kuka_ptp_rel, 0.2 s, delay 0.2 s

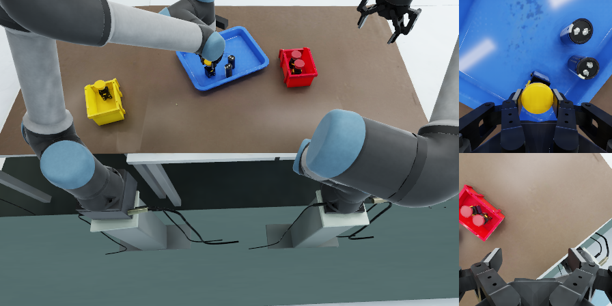R joints -205 -114 96 -73 -90 19, 332 -423 335, 2 -1 -100, -69 -72 0, 85. L joints -228 -65 103 -129 -90 -16, 492 65 75, 1 -1 -100, -54 -84 0, 37. Camera -297 -1 865, 44 -1 -90, -2 -100 0

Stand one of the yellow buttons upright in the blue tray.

L: PTP_REL {A1 -0.01, A2 -0.62, A3 -0.45, A4 1.14, A5 0.01, A6 -0.01}
L: GRIP(56.1)
